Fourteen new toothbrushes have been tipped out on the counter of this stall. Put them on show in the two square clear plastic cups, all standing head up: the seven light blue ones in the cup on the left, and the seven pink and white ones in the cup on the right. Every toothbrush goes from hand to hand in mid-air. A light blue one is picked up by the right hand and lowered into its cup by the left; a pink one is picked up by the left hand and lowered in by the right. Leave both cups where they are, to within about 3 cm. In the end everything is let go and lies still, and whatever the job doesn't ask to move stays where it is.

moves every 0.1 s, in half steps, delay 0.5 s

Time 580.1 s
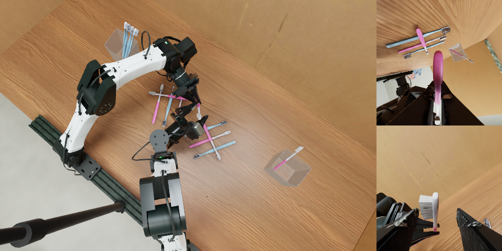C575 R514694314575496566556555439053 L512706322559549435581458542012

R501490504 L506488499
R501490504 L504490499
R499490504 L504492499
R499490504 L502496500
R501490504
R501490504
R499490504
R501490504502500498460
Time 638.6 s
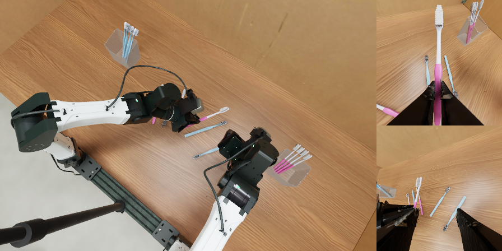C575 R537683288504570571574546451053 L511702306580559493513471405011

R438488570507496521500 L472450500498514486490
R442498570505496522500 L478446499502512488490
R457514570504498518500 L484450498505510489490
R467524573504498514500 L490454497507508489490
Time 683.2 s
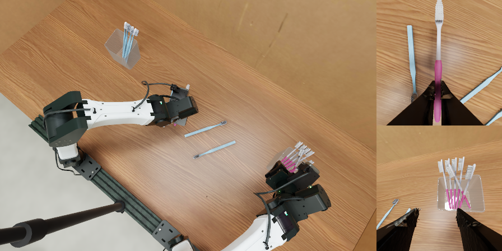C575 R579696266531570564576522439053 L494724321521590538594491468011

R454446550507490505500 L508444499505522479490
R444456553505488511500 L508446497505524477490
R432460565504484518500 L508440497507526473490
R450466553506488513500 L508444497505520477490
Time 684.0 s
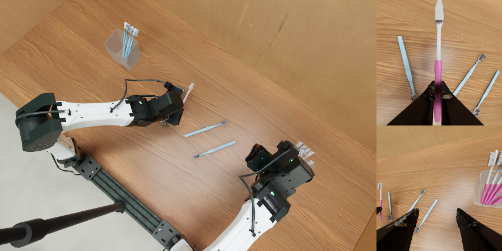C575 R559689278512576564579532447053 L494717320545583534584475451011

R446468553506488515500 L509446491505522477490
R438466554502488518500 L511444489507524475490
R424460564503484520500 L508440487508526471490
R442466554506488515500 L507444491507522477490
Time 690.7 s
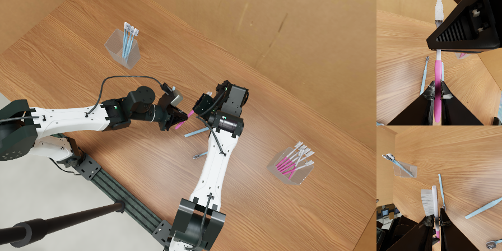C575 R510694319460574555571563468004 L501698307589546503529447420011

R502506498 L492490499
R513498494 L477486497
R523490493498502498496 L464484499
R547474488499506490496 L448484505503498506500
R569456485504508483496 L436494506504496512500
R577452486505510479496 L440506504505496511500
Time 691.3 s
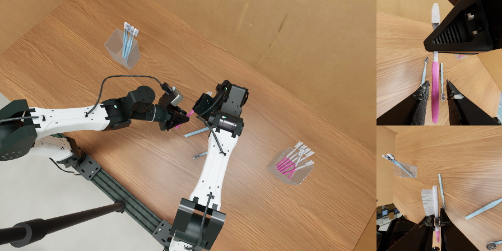C575 R510694319460573555571563468004 L501696307590544502528448419030

R584452479507512475496 L437510510508496515500
R583450471508512471496 L427520515509494521500
R588446465508514469496 L422518520513494523500
R569444469509510473496 L445514515512496515500
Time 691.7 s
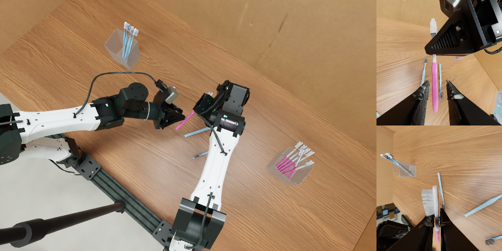C575 R513692318461575554571561465004 L496690307589545503528449419030

R568436465510510470496 L444516519514494516524
R574436460512510468496 L435522524513492521524
R587436453512514466496 L423518532517490522511
R569446459509510473496 L445512527514494516500
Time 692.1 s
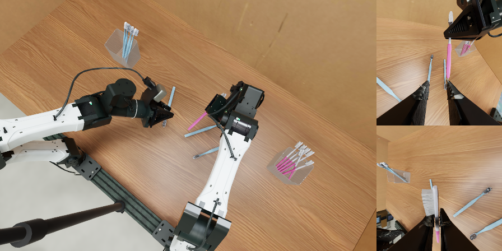C575 R525690315472578555574554460004 L485688309586551507533455417030

R567456455507510473496 L445510527514494516500
R570464451506512471496 L437512528515494520500
R583460443506514469496 L430502535519492520500
R562468448503512475496 L451496528518496512500
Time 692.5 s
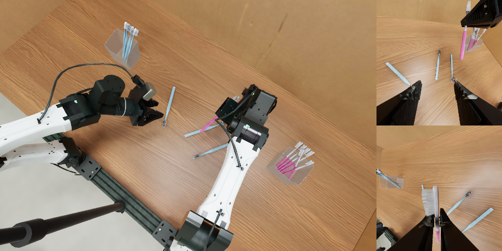C575 R533686312483579559577548458004 L477687311582556512538462415053

R560474448503510475496 L455494528518496512500
R566476445503512473496 L447500527514496516500
R576474436502514471496 L439500530516494518500
R558474446501512476496 L457496524514496512500
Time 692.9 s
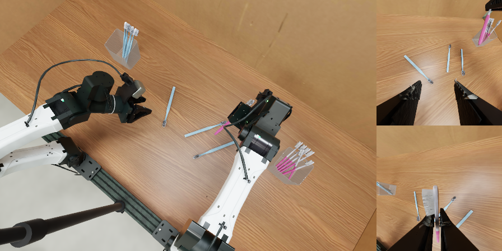C575 R546680307497578563580539455004 L466689315575563519544473415053

R556474447501510476496 L462498521514496512500
R563474444501512474496 L460502521510496513500
R574474434502514471496 L452502522510494515500
R555478443501512478496 L466502518507496511500
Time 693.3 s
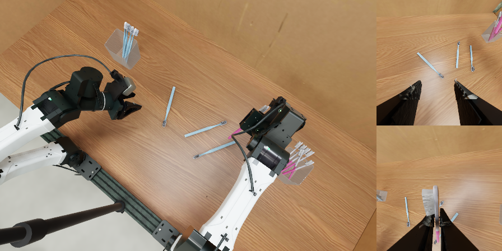C575 R556678301509576564581532451004 L457688319571566526548483414053

R553476443499512476496 L472500514507498509500
R559474442501512474496 L472502514505496509500
R571472437500514472496 L470502514505496509500
R553478443499512478496 L477502511505496507500
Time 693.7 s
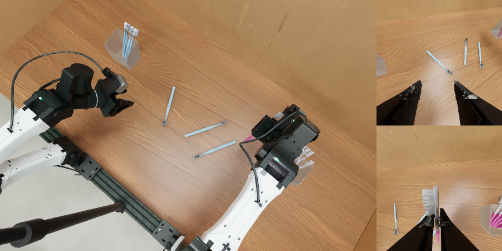C575 R567676296521573565581524447004 L451687322566568531550490414053

R551482443499512478496 L483504508503498508500
R557484440501514476496 L485506506501498506500
R568484431501516474496 L483506508501496506500
R547486442497512480496 L487506506499496504500
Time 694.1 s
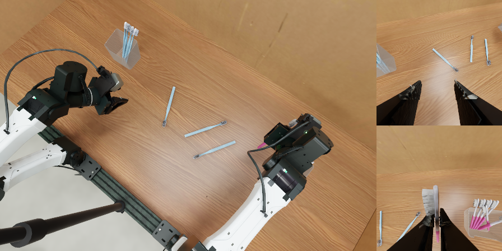C575 R577674290533568565580516442004 L447686324564569534551496414053

R534512449498510482496 L490506503
R528536454500510482496 L492506503
R526554450496510486496 L492506501
R511566458495508495496 L492506501
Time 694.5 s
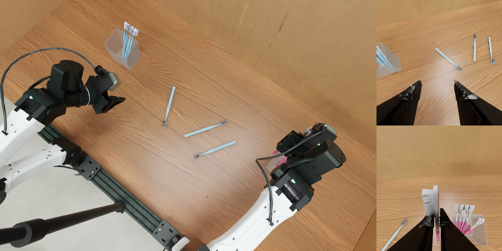C575 R588673285544563564578509438004 L446686325563569536551499414053

R497568474498506496496 L494504503
R489550479 L494504503
R489550477 L496504501
R493548481 L496504501
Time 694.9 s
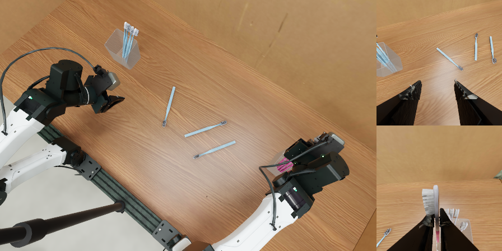C575 R594677281551558564576504436004 L445686325562569536551500414053

R492562481 L496504501
R489572479496504502496 L496504501
R490574481497504504496 L496504501
R490576483495504505496 L496504501
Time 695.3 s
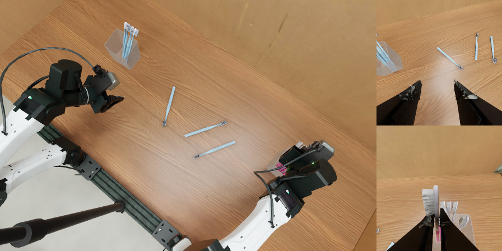C575 R594687279553557563575502434004 L445686325562569537551500414053

R490568483495504505496 L498504502
R490556485495504505496
R492548485495504505496
R492542487497504504496
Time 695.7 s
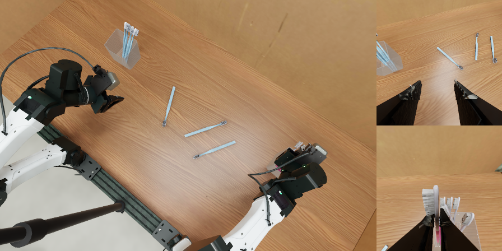C575 R594694278555554564575501434004 L445686325562570536551499414053

R492540487497504504496
R492534487495504505496
R492532487495504505496
R492530487496504502496
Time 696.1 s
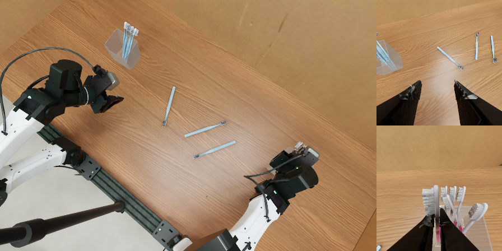C575 R593703278554555563575501434004 L444686325562570536551499414053

R492528487496504502496
R490528487495504505496
R494522485497504504496
R494522483497504504496
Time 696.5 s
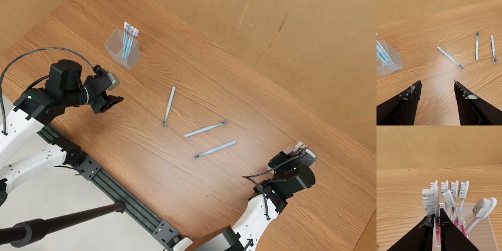C575 R593705278554556563575501434004 L444686325561570537552499414053

R494520483497504504496
R494520483497504504496
R496518482497504504496
R496518484497504504496
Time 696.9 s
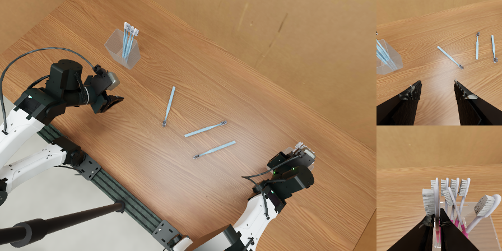C575 R593707278554555563575501434004 L444687325561570536552499414053

R496518484497504504496
R496518482497504504496
R496518482497504504496
R496518482497504504496
R498518482497504504496
R498518482497504504496
R496514486
R496514488
R496514488
R496514486
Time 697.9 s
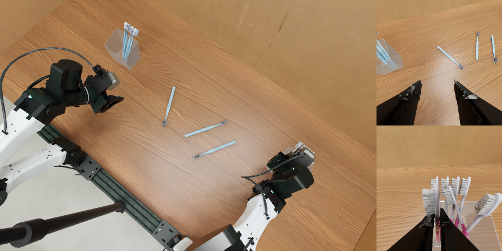C575 R592707277554556563575501434004 L444687325561570536552499415053

R496514486
R496514486
R498512488
R496512488
R499510490
R499510490
R499508490
R499508490
R499508490
